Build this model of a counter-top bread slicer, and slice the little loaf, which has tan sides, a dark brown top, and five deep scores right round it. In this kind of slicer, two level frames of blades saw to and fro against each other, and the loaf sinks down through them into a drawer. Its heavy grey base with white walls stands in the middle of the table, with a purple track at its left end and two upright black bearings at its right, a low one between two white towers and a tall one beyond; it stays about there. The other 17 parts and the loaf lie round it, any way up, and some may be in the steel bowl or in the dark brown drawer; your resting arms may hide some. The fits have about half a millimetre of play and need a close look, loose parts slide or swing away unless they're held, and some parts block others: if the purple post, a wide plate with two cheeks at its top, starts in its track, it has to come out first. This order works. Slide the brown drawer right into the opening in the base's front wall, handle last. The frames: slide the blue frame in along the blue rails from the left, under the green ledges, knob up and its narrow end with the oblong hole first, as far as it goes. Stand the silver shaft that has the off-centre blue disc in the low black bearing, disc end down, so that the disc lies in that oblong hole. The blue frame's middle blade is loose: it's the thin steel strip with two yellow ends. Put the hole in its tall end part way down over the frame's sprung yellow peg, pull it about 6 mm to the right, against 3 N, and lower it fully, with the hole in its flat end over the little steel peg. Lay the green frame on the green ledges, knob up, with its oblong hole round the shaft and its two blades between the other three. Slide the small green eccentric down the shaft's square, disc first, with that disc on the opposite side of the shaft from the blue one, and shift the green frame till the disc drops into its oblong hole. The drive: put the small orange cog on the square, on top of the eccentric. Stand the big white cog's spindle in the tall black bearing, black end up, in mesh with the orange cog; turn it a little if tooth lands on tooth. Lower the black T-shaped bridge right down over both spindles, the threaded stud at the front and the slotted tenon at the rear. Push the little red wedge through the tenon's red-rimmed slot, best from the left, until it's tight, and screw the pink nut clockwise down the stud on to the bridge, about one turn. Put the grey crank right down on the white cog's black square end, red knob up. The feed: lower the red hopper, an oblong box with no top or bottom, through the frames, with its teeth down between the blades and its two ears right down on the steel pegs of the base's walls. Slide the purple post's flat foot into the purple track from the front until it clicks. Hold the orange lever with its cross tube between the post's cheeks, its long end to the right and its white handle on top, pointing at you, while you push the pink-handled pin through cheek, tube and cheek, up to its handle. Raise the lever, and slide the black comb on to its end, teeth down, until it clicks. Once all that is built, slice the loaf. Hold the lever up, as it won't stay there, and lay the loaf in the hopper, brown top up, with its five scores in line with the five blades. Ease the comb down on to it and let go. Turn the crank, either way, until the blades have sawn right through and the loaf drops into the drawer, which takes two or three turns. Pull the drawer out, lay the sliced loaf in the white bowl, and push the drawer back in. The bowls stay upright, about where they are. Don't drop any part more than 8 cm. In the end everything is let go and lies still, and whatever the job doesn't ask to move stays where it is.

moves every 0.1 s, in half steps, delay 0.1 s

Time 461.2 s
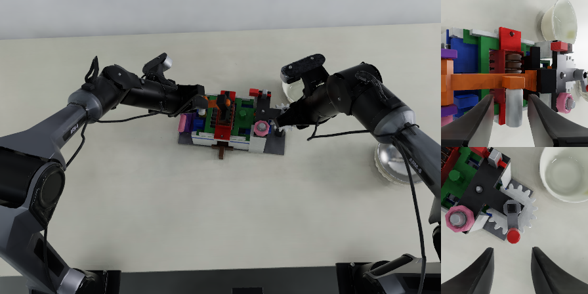C567 R544663342487594531592500538033 L489674354564573523576436491030

L501510496
L493500494
L487492493
L472474488
L459458483
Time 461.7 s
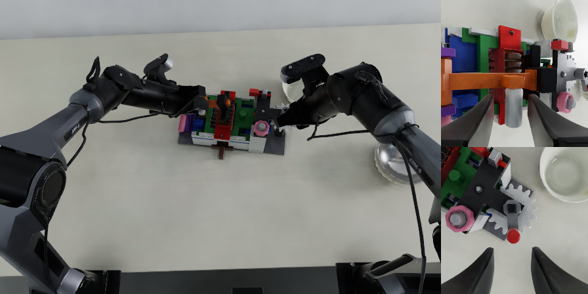C567 R544663342487594531592500538033 L489674353564573523576436490030

L463462484
L476478487
L489500475511522517506
L494512464521546533506
L495518456531564546495
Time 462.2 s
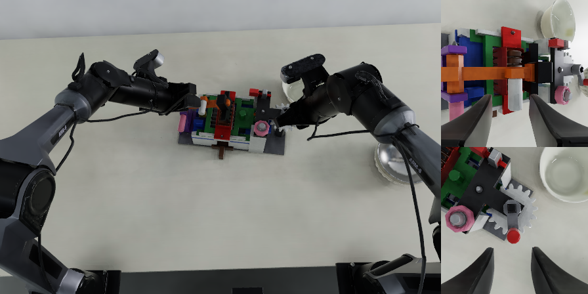C567 R544663342487594531592500538033 L485670352562575522578440485034

L500520453536572551492
L499516459538574551500
L498516463538574551500
L499516469538574549500
L502516472538574549500
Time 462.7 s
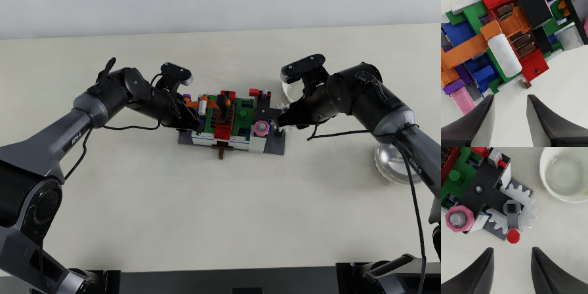C567 R544663342487594531592500538033 L485676343543589513573475436028

L503516478539574547500
L504516482539574547500
L503518484539574547500
L505520485539574547500
L505522485537576547500
